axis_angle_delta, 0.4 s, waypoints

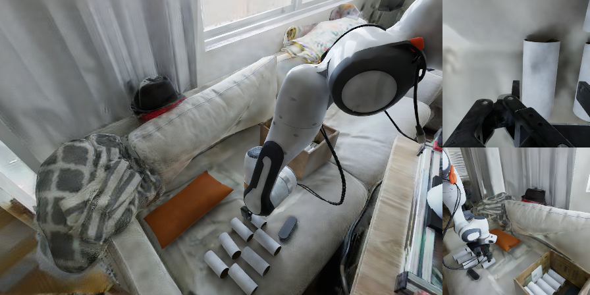R 477 132 236, -6 5 -100, 18 98 4, 65. Camera 275 543 1071, 47 -54 -70, -79 -61 -6

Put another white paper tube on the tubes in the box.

position: 0.2 -0.5 0.0; rotation: -0.47 -0.87 0.11 1.5; gripper: 6.5
